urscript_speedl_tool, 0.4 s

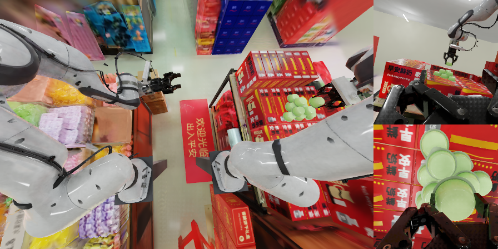R 812 573 302, -1 100 0, -26 0 97, 63. L -5 536 395, 96 -25 8, 2 -26 -96, 88. Camera 1094, 5 97 26, 100 -5 0

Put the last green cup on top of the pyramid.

speedl(in_tool([0.000, -0.002, 0.072, 0.00, 0.00, 0.00]), a=5) # right
rq_move(189) # right
speedl(in_tool([0.000, 0.000, 0.000, 0.00, 0.00, 0.00]), a=5) # left
rq_move(0) # left
